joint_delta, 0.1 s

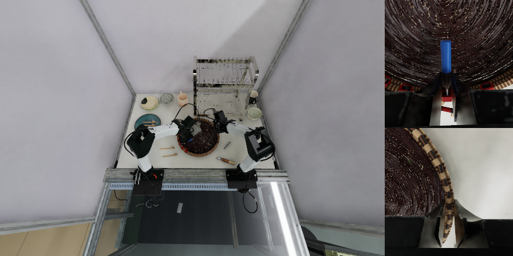R joints 25 94 51 -16 8 10, 326 -174 46, 52 9 -85, 21 -98 3, 14. L joints -45 102 64 -36 6 16, 237 65 44, 13 -27 -95, -88 -48 1, 13. Camera -190 -4 979, 50 2 -87, 1 -100 -2

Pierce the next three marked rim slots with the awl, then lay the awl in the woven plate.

R501503501489504504486 L497502498517500501487
